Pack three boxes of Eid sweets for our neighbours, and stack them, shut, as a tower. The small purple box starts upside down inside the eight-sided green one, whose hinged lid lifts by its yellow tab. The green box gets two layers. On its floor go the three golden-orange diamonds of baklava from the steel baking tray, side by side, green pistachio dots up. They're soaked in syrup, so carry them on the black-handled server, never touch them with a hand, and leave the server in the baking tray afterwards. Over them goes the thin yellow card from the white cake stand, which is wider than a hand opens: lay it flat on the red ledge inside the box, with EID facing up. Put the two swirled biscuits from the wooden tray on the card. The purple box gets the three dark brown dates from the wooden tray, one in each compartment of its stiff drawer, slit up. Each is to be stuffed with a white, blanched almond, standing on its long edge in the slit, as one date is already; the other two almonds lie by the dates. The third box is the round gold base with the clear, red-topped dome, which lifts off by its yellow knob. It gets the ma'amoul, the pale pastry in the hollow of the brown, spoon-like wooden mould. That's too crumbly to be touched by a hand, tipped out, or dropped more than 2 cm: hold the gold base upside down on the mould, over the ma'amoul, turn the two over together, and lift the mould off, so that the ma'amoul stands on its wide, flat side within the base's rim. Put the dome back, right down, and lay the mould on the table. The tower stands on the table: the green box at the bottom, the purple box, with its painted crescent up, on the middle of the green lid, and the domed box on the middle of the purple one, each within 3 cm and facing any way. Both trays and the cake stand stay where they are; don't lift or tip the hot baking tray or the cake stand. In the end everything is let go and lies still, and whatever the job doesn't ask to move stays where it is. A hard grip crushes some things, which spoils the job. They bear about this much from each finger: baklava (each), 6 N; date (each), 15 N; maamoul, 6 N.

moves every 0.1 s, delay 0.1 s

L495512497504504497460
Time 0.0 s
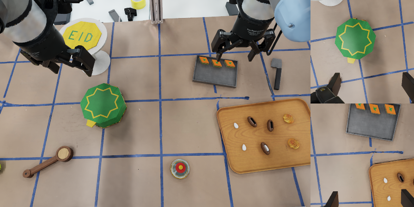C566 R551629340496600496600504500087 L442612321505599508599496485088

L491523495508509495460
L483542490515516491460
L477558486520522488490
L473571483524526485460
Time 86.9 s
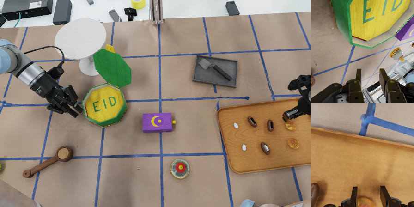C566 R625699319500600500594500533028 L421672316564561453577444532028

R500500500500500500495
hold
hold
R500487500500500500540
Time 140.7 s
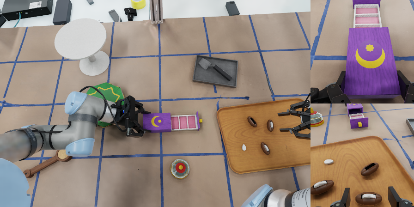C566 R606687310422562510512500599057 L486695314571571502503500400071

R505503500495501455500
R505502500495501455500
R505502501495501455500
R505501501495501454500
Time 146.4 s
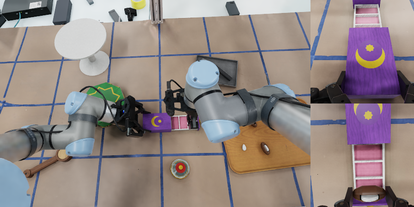C566 R521685314500600500497500600049 L486695314571571502503500400071

R469506501
R483503501
R491501501
R496500501
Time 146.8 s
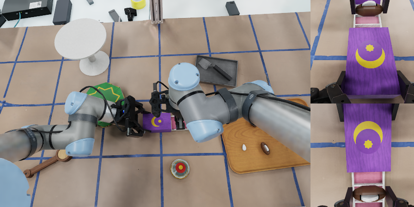C566 R512687314500600499496500600049 L486695314571571502503500400071

R498499501
hold
hold
R498509501
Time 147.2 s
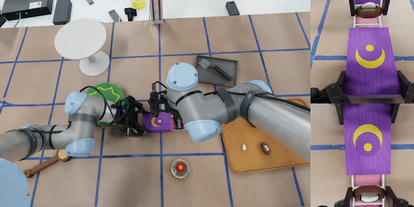C566 R511687315500600500496500600049 L486695314571571502503500400071

R495519500
R495526500
R496531499
R498526499
R499520499
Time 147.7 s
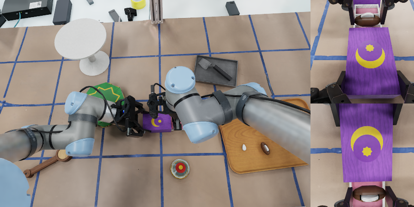C566 R510692315500600500496500600049 L486695314571571502503500400071

R500513499
R500508499
R501504499500501500507
R501502499500501500507
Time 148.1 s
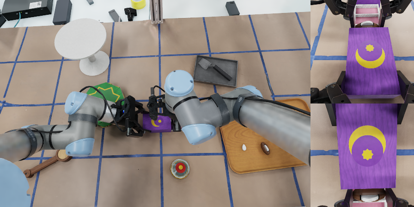C566 R510696315500600500496500600049 L486695314571571502503500400071

R501501499500500500507
R501501499500500500507
hold
hold
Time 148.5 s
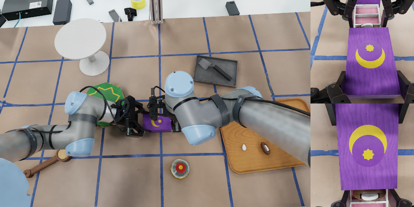C566 R510696315500600500497500600056 L486695314571571502503500400071

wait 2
R500486500
R500474500
R517462495500499500500
R533454492500497500500
R557459485500495500500
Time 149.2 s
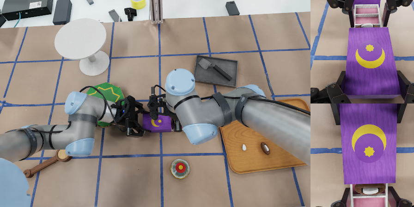C566 R511692314500600500496500600056 L486695314571571502503500400071

R575468479500494500500
R588477475500493500500
R595483472500492500500
R599489470500492500500
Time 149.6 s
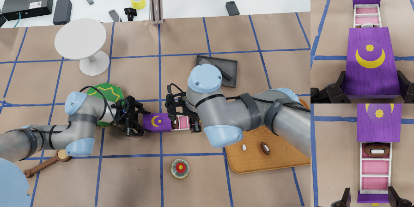C566 R527684310500600500492500600056 L486695314571571502503500400071

R601493470500491500500
R602499469500491500500
R602503470500491500500
R601508470500491500500
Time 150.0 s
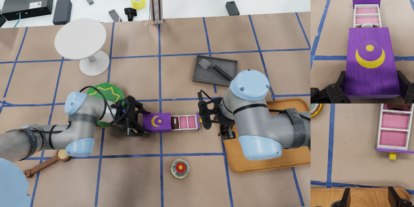C566 R555682303500600500484500599056 L486695314571571502503500400071

R601512470500492500500
R599516470501492500500
R598518471501492500500
R587517474501493500500
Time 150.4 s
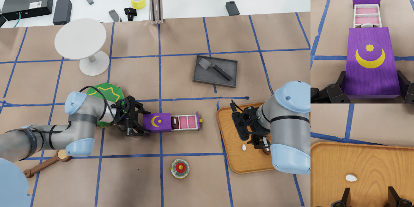C566 R576684297500600500478500597056 L486695314571571502503500400071

R577515477500493500500
R554510483500495500500
R535506489500497500500
R519503494
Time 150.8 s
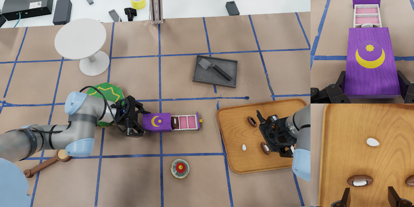C566 R595688291500600500472500596056 L486695314571571502503500400071

R509501497
R504500499
hold
hold
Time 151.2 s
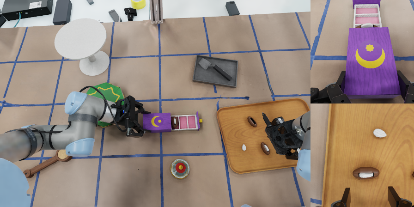C566 R599689290500600500471500596056 L486695314571571502503500400071

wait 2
R494506498
R490511496
R486518494
R485524493
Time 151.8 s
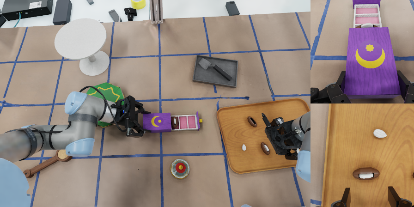C566 R598689290500600500471500596056 L486695314571571502503500400071

R488526494
R491527496
R494522497
R497517498
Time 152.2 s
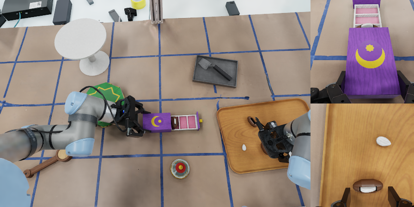C566 R595695288500600500471500596056 L486695314571571502503500400071

R498511499
R499507499
R499504500500500500493
R499502500500500500493
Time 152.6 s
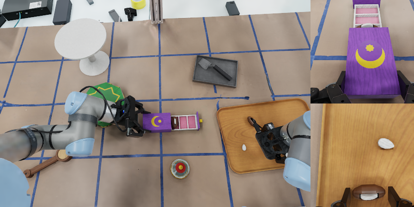C566 R595698288500600500471500596056 L486695314571571502503500400071

R499501500500500500493
hold
hold
hold
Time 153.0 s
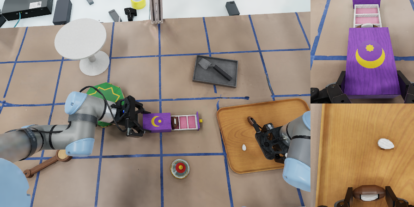C566 R594698288500600501471500596049 L486695314571571502503500400071

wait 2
R500489499
R500479500
R488463504500501500500
R477451510500503500500
R456453517500505500500
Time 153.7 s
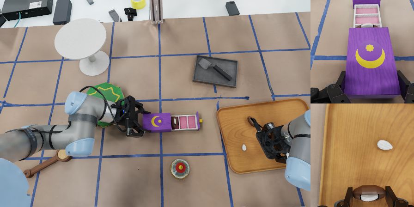C566 R593695288500600500472500596049 L486695314571571502503500400071

R439459523500508500500
R426468527500509500500
R418475530500510500500
R413483531500511500500
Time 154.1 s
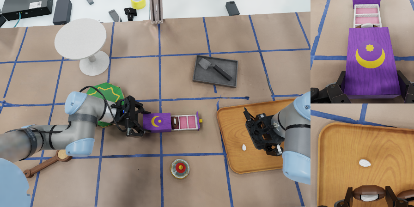C566 R581685293500600500477500597049 L486695314571571502503500400071

R411489532500511500500
R409496532500511500500
R408501533500511500500
R409506533500510500500
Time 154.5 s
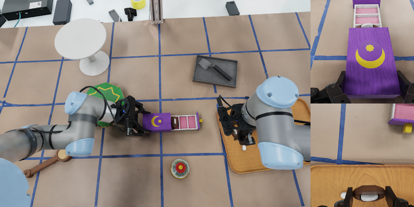C566 R560682301500600499486500599049 L486695314571571502503500400071

R409509533501510500500
R412512532501508500500
R414514531501506500500
R425514527500504500500
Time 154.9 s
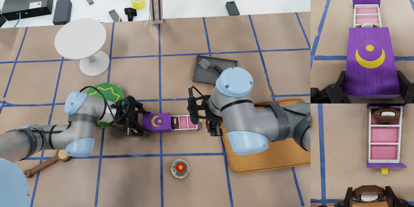C566 R538684308500600500494500600049 L486695314571571502503500400071

R436513523
R455510516
R472506511
R485503506
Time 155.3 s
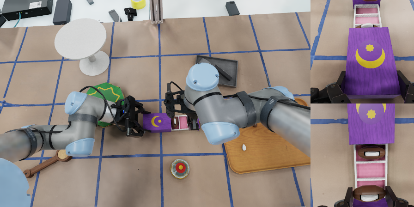C566 R523687314500600499496501600049 L486695314571571502503500400071

R493501504
R497500503
R498499502
R499499502
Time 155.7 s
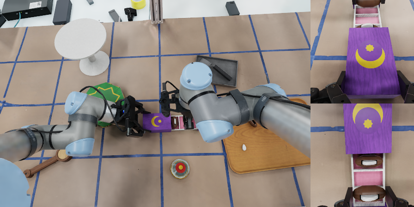C566 R520688315500600499497501600049 L486695314571571502503500400071

hold
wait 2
R498509499
R496519499
R496526499
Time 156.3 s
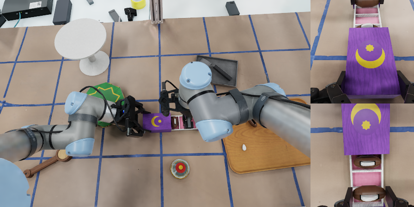C566 R519688315499600500497500600049 L486695314571571502503500400071

R496531498
R497526498
R499520498
R499513498
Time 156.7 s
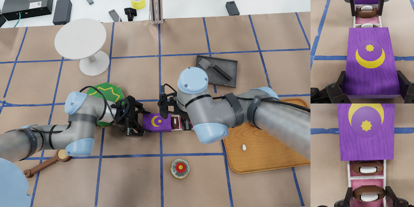C566 R518694315499600500497500600049 L486695314571571502503500400071

R500508498
R500505499500500499507
R500503499500500499507
R500502499500500499507
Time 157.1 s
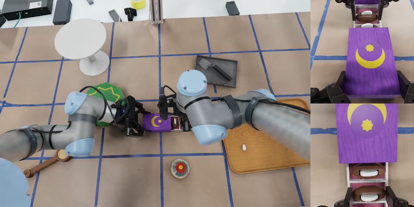C566 R518696315500600500497500600049 L486695314571571502503500400071

R500501499500500500507
hold
hold
hold
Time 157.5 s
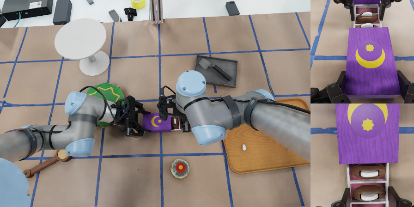C566 R518697315500600500497500600056 L486695314571571502503500400071

hold
R501487500
R501475500
R516464494500500500477
R530456488500500500477
R552463479500500500477
R570473470
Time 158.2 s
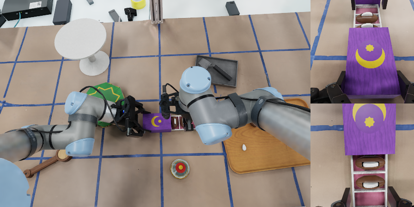C566 R521690314500600500497500600051 L486695314571571502503500400071

R582485465500500500487
R590494461
R592503460
R593509459
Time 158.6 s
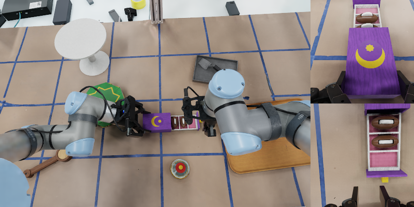C566 R540685306500600500497500600033 L486695314571571502503500400071

R592515460
R591520460
R580520465500499500500
R569518469
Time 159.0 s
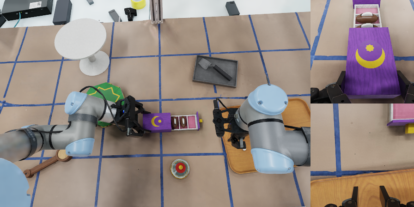C566 R565689296500600500497500600033 L486695314571571502503500400071

R548513478
R530508486
R517504493
R508502497
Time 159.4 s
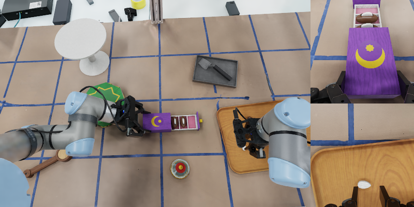C566 R575692291500600499496501600033 L486695314571571502503500400071

R504501499
hold
hold
hold
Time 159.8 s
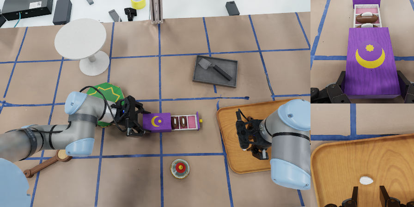C566 R577692290500600500496500600033 L486695314571571502503500400071

hold
hold
hold
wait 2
R494507499500504500500
